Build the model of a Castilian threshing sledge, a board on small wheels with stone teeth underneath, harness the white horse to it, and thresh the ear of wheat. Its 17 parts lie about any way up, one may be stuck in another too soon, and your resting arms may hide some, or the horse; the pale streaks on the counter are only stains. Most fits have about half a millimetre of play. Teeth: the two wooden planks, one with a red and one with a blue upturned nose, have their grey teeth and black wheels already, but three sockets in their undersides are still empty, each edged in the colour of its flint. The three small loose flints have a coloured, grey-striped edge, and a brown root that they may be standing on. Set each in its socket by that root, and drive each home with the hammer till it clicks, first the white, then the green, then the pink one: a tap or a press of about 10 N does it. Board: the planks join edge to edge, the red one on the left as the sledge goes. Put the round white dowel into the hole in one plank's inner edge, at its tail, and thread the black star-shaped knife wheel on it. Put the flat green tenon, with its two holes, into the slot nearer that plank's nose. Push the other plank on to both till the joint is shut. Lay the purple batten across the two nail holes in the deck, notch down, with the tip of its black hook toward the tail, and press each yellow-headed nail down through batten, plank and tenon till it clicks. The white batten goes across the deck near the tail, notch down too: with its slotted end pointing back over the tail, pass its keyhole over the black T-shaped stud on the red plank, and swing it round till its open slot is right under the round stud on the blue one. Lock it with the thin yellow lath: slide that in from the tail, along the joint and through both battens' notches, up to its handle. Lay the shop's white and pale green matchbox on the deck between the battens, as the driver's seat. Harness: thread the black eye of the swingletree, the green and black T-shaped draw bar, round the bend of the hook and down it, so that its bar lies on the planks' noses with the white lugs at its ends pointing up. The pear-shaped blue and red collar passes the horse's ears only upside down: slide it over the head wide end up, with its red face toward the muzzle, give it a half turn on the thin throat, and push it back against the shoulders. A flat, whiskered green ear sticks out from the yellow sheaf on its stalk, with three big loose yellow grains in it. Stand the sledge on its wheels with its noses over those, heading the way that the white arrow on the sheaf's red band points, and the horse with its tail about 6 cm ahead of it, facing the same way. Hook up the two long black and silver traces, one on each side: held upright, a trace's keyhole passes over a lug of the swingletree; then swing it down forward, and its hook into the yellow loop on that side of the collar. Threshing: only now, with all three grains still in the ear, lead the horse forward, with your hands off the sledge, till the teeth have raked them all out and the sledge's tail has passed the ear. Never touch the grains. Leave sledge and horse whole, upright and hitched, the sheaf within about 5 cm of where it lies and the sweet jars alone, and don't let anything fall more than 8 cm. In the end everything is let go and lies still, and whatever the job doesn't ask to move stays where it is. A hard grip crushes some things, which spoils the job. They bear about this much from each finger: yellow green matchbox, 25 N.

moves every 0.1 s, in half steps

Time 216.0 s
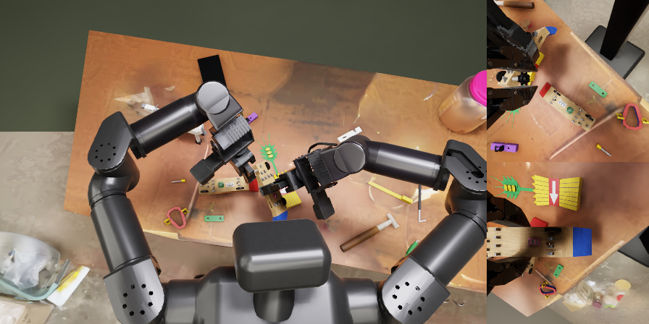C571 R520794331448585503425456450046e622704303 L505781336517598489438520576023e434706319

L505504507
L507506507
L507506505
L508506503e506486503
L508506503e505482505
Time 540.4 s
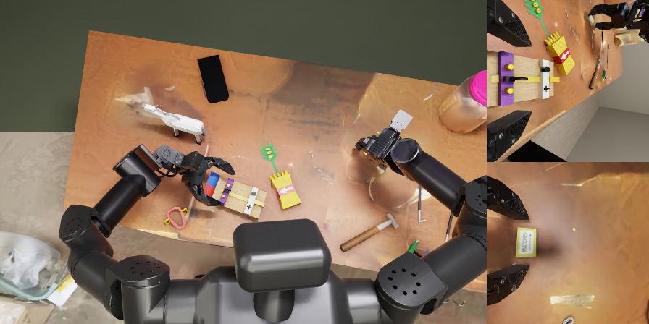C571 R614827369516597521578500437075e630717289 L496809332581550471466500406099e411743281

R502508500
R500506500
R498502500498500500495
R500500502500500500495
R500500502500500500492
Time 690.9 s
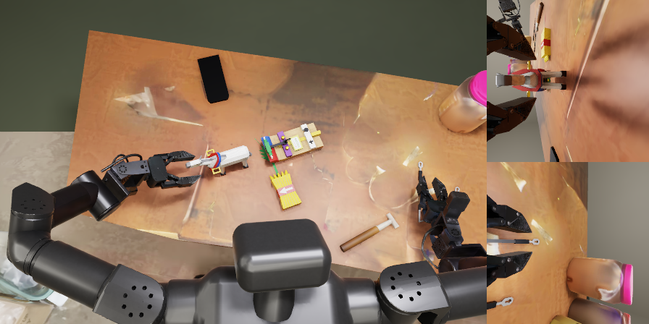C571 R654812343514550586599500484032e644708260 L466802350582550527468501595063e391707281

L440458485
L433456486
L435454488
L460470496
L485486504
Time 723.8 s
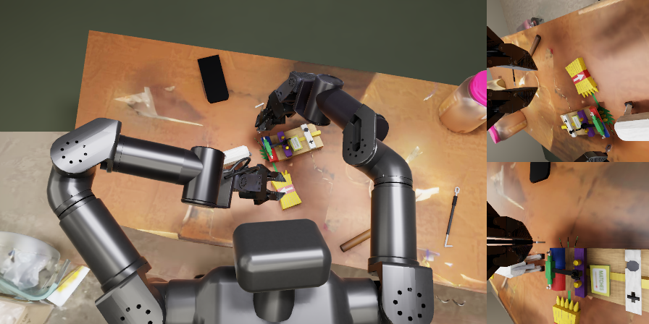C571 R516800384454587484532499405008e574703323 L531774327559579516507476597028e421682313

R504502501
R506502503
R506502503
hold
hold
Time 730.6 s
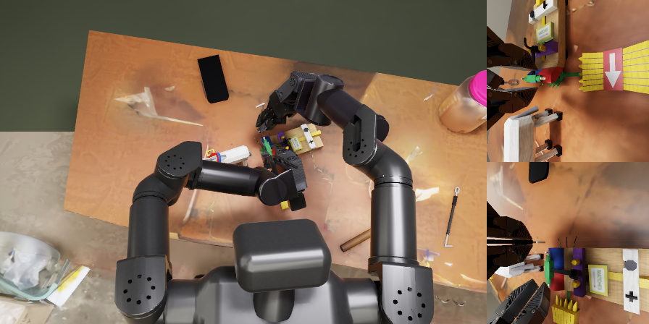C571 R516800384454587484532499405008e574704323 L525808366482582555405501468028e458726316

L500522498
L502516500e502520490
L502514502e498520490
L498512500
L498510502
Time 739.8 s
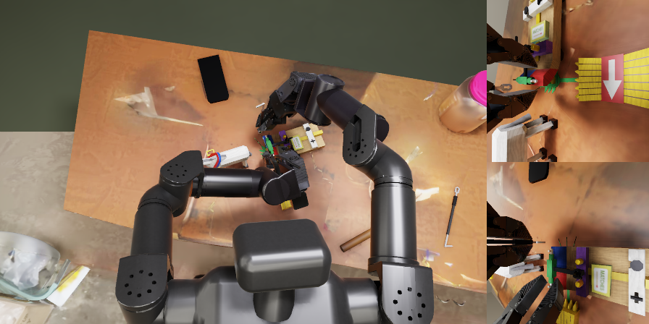C571 R516800384454587484532499405008e574704323 L528812368482581556405502468038e460734312

L498504498
L498504498
L498504498
L498504498
L498504498
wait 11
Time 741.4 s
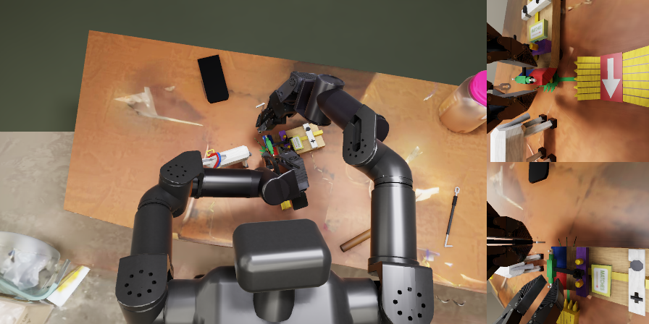C571 R516800384454587484532499405008e574704323 L528813368482581555405501468041e460734312

L500498502500502500488
L497498506500502500488
L495496507500502500491
L496492510
L498490512500502500500
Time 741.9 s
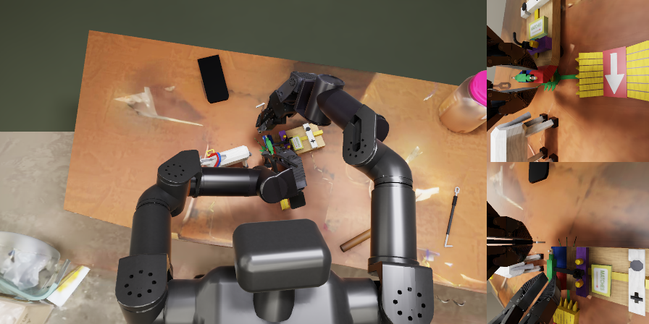C571 R516800384454587484532499405008e574704323 L526813368483582555405501469030e459734312

L498490510
L499492508
L501494504
L504496503500502500470
L502496502500502500470
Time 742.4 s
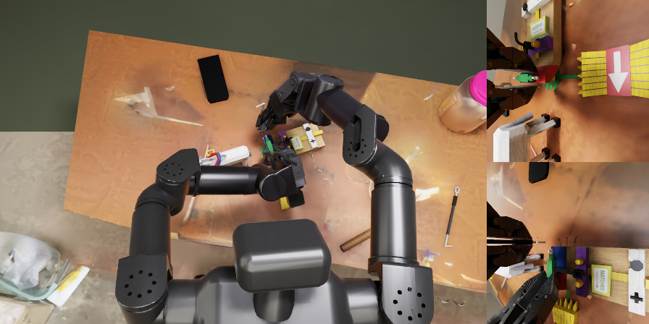C571 R516800384454587484532499405008e574704323 L526813369483582555405500470017e458733312

L501494504500500500479
L500496502500500500487
L502496502500500500487
L502496502500500500487
L502496502
L502496502
L502496502
L502496502
L502496502
hold
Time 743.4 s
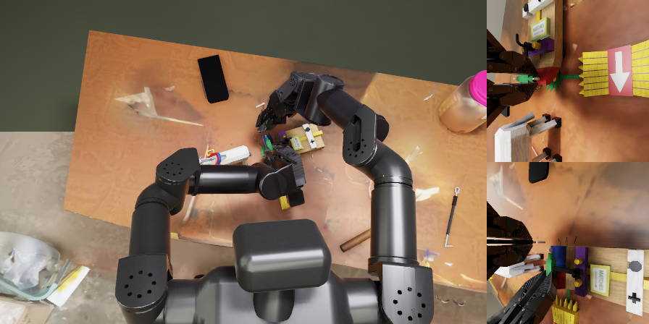C571 R516800384454587484532499405008e574704323 L526812370483582554405500470013e458733313

hold
hold
L502500498502496500490
L503500496500492500490
L503502494
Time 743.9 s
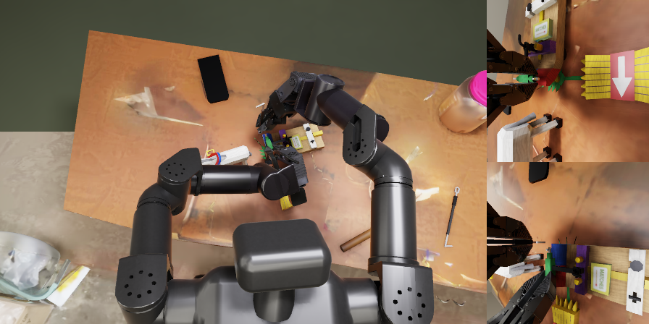C571 R516800384454587484532499405008e574704323 L526811370481582555406500467013e460733313

L501504494
L501506496
L501506496
L499504496
L499504496
L499504496
L501504496
L501504496
L501504496
L499504496
L499504496
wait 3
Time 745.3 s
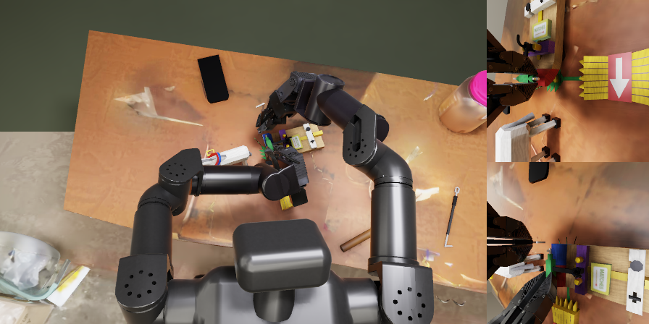C571 R516800384454587484532499405008e574704323 L527812369481582554406500467013e460733312

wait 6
L500500498
L503500496
L503500494
L503500492
L503500492
L503500492
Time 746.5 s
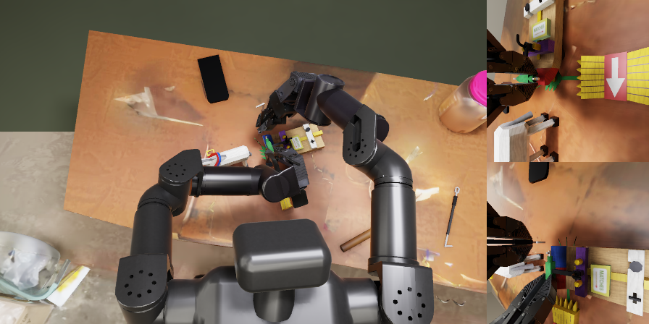C571 R516800384454587484532499405008e574704323 L527812368481582554406500466014e460734312

L503500494
L503502496
hold
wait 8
R502500498502500498493
R505502497
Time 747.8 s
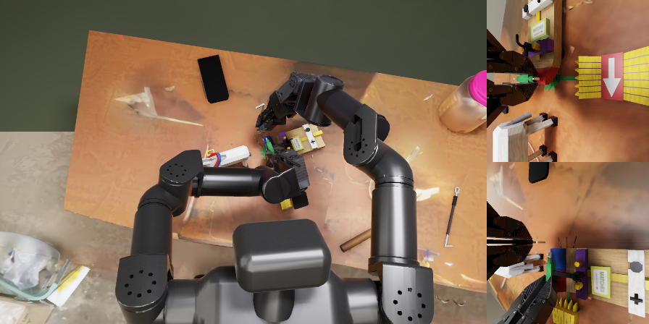C571 R516801384454587484531500405008e575703323 L527812367481582554406500467014e460734312

R509500497
R508502499
R508502499
R507502497
R506502499502498498493
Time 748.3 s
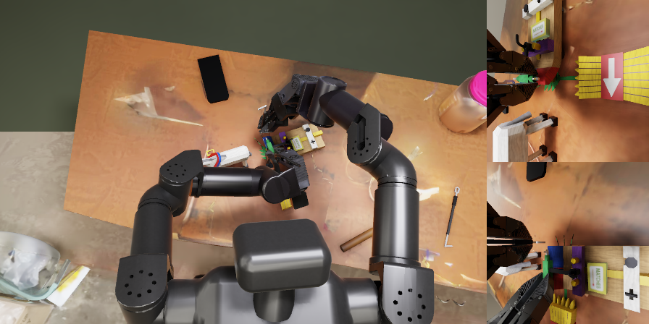C571 R518801383454588485532500405008e577702323 L527812367481582554406500467014e460734312

R506502499e516504499
R506500499e519506497
R499500496
R501504494
R505504495
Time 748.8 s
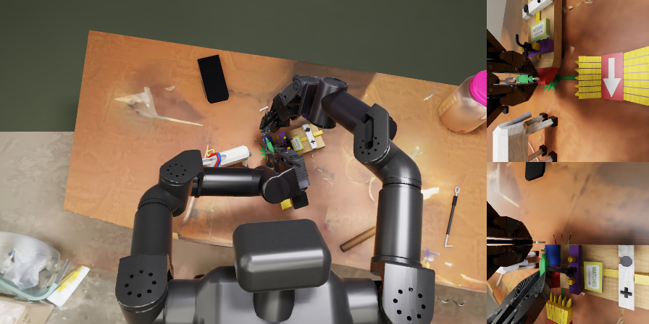C571 R520802383455588485532501405008e579703323 L527812367481582554406500467013e460734312

R505504495
R507502497
R507500497
R507500497
R504500499
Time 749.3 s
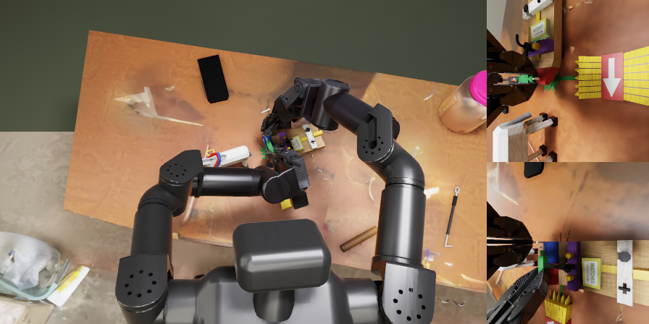C571 R521803381454588485532500405008e581703322 L527812367481582554406500467013e460734312

Re510504498
Re509504497
R496500499
hold
hold
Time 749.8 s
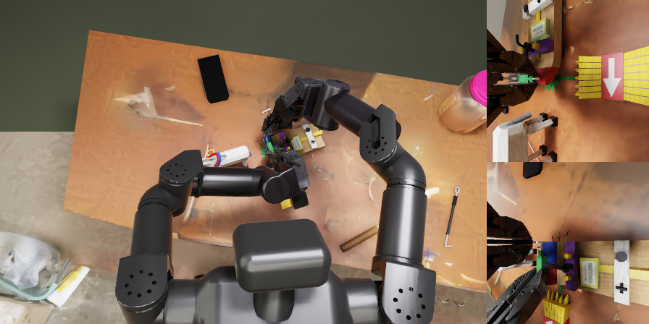C571 R521803382455588485532500405008e582703322 L527812367481582554406500467013e460734312

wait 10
R500498498502498498493
R499498496
R503498496
R508498499
R508500499
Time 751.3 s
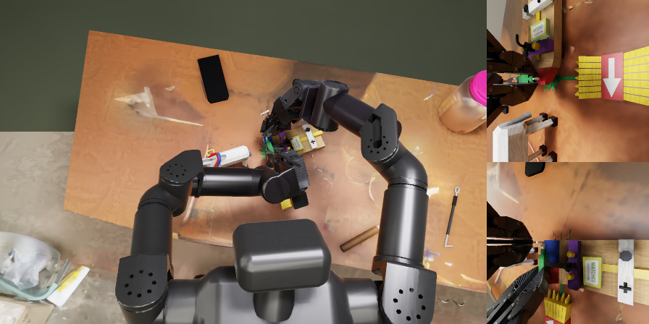C571 R520803380455588485533501406008e582702322 L527812367481582554406500467013e460734312

R508500501
R506500499503502494493
R505500497504502490493
R505498497500500498493e514502498
R507498497497498506493e519518495
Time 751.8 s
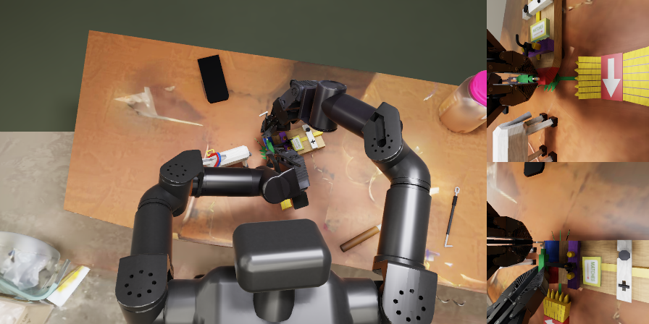C571 R521802380457589487533502406008e583701322 L527812367481582554406500467013e460734312

R507502497496502510493
R509504495496500510493
R507504493498500502493
R505504493501502494493
R504502490502500490493
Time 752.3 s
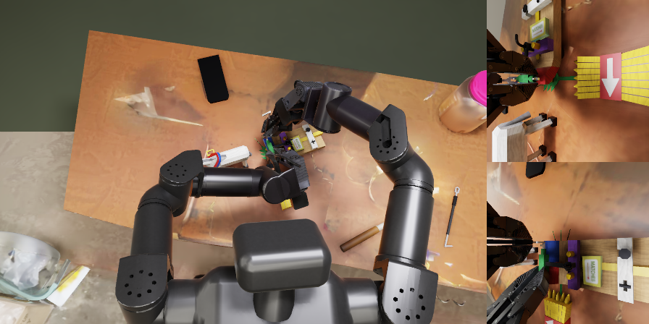C571 R521802380455588487532503405008e586702322 L527812367481582554406500467013e460734312

R504502490502498488493
R500500500500500500493
R500500500500500500493 L497498504
R504504501 L497498504
hold
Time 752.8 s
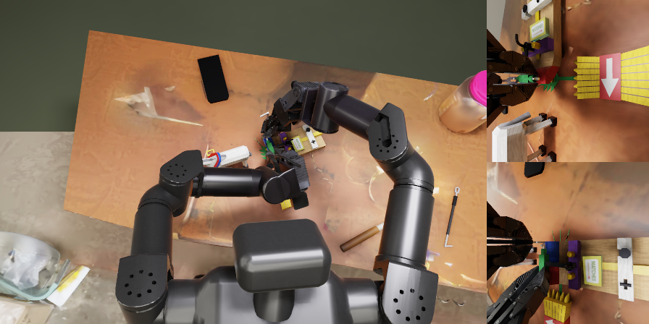C571 R521802380457589488532503405008e585701322 L527812367481582554406500467013e460734312

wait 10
R502500500
R504502503498498502493
R504502503
R501504504496500501493
R500504502
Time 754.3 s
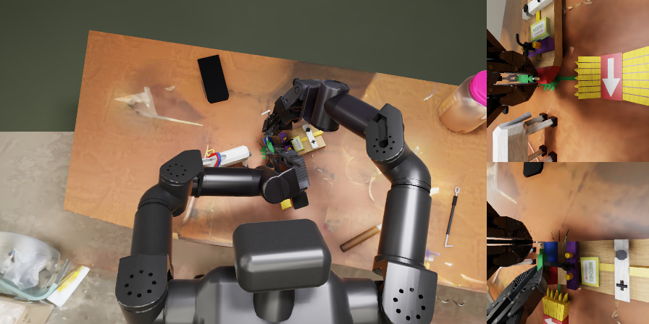C571 R522802380457589486533501406008e584702322 L527812367481582554406500467013e460734312

R502506500
hold
hold
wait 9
R498500502
hold
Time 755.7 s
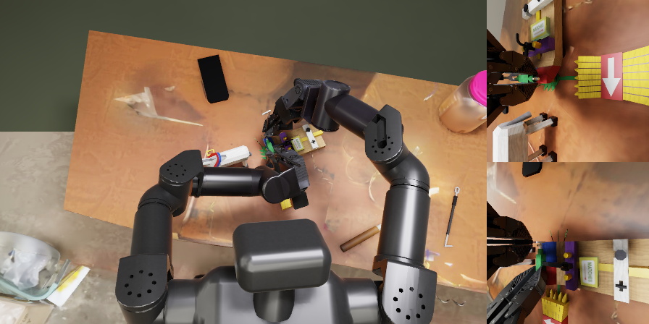C571 R522803381456589485533501406008e584703322 L527812367481582554406500467013e460734312

R496500501
R494498501
R494498501
R494498501
R496498501
R496496501
R496496501
R496496501
R496496501
R496496501
R496496501
R496498501
hold
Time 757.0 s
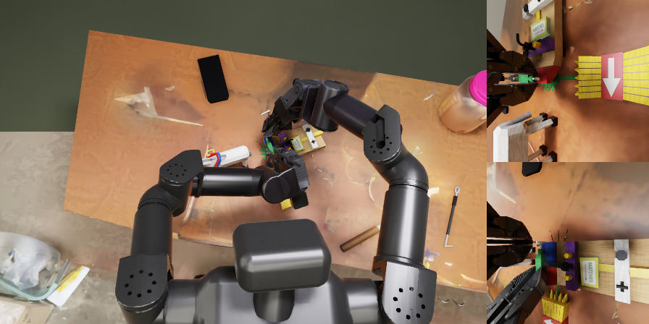C571 R522803381457589485533500406008e583704322 L527812367481582554406500467013e460734312

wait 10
R500498500
R500496500
R500498498
R502498498
R505498497
R505498497
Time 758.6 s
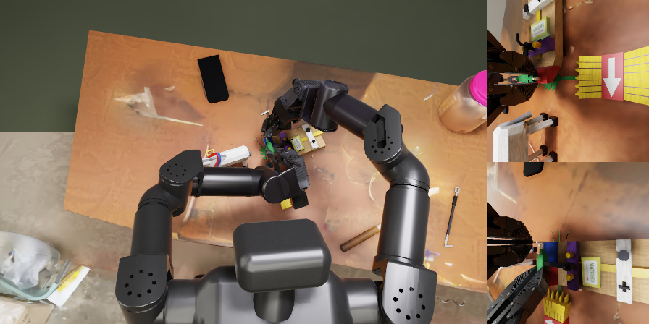C571 R521803380456589485533501406008e583703322 L527812367481582554406500467014e460734312

R503498496
hold
hold
hold
hold
hold
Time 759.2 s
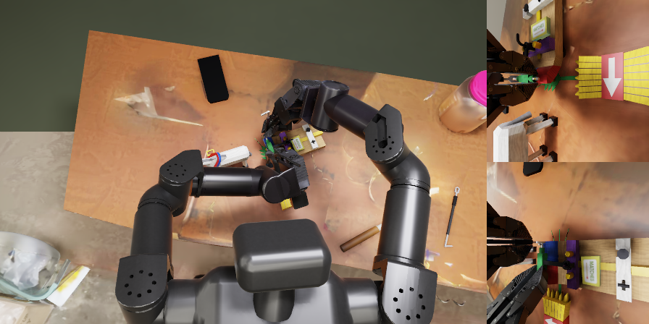C571 R521803380456589485533501406008e584703322 L527812367481582554406500467013e460734312

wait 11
R502502500
hold
R502502498
hold
R502502498
R500502498
R502502498
R502502498
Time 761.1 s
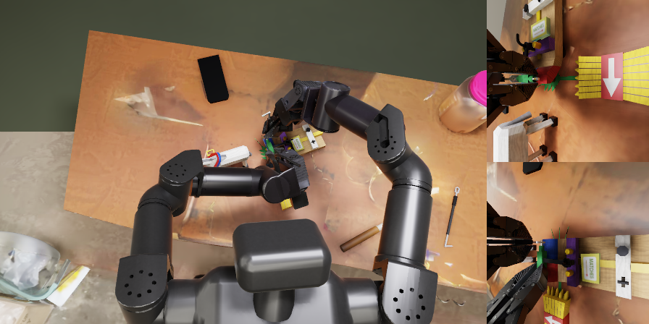C571 R522803379456589485533500406008e585702322 L527812367481582554406500467013e460734312

R502502498
hold
R502502498
Re513508496
R502502498e513508496
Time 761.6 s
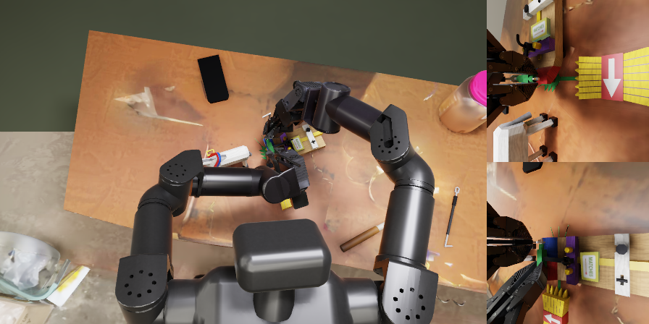C571 R522803378457589485534500406008e586702322 L527812367481582554406500467013e460734312

R500502498
R500504498
R502504498
R502504498
hold
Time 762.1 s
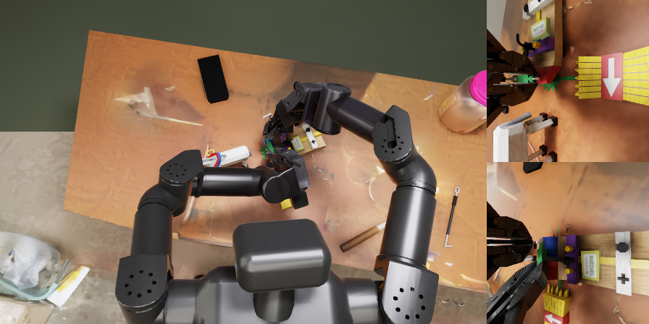C571 R522803378456589485533501406008e588703321 L527812367481582554406500467013e460734312

hold
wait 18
R498500498500500500508
R494500497502502500500
R492498497
R490496496502502500500
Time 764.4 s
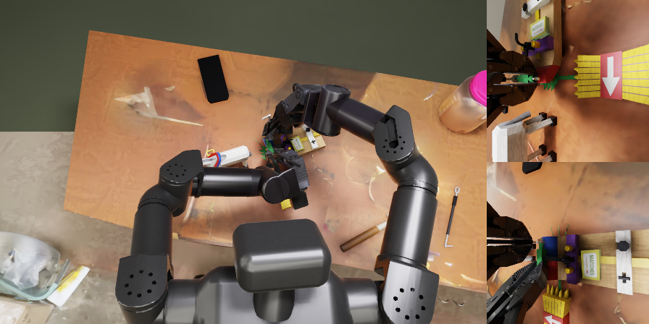C571 R522803378456589487532502405008e588702321 L527813367481582554406500467013e460734312

R490498496
R488498496
R488498496
R485498494
R483498493500500502500
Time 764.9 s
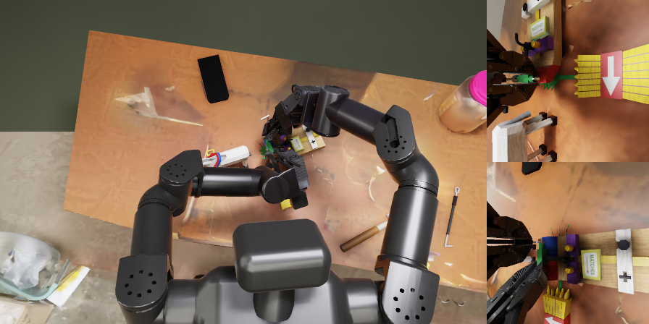C571 R522803378457589488531502405008e588702321 L527813367481582554406500467013e460734312

R483498493
R483498493
R481498493
R481498493498500502500
R481498493
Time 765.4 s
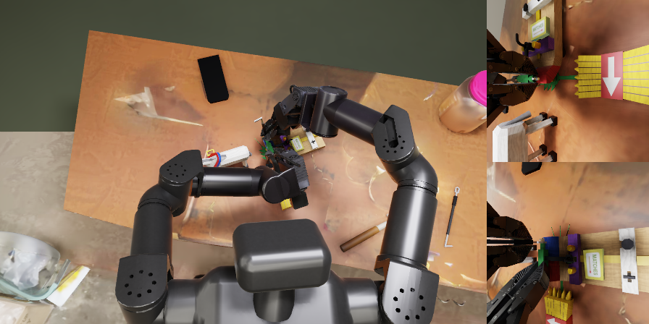C571 R520804377457589488530502404008e588702321 L527812367481582554406500467013e460734312

R481498493
R481500493
R481500493500500502500
R481500493e502508498
R481500493e502510498
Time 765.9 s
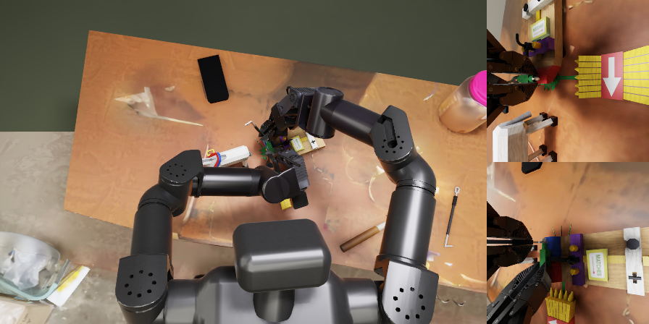C571 R518804377457590489529502404008e587703321 L527812367481582554406500467013e460734312

R481498493
R485498494
R485500494
R483502493
R481502493
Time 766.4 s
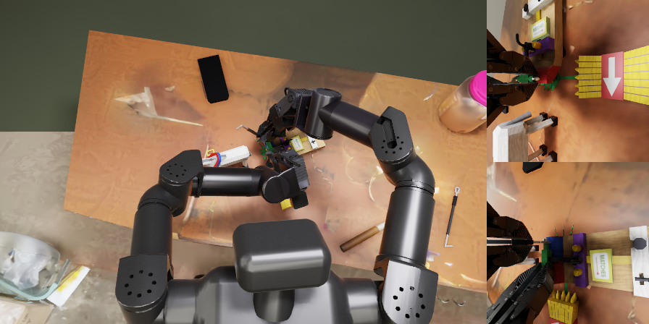C571 R517805376456589489529502404008e587704321 L527812367481582554406500467013e460734312

R485500494
R485500494
R483502493
R483504493
R483504493
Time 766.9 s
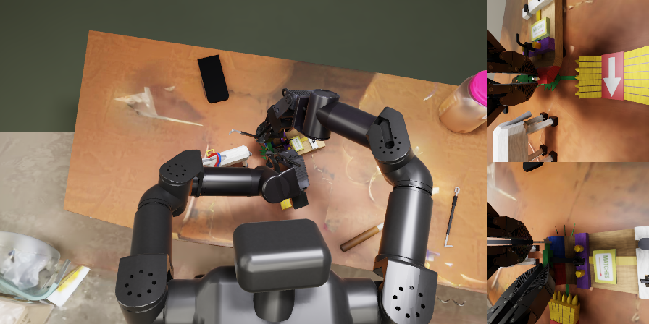C571 R516806376456589489529502404008e586704321 L527812367481582554406500467013e460734312

R485502494
R487502494
R486502496
R485504494
R485504494e500512498
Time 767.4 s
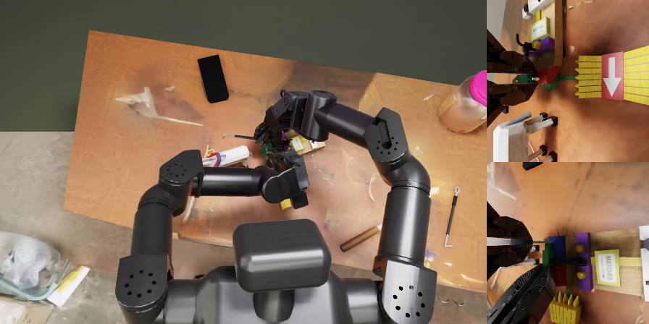C571 R514807376457589489529502404008e585705321 L527812367481582554406500467013e460734312

R486502496e502512498
R486502496
R488502496
R488504496
R488504496
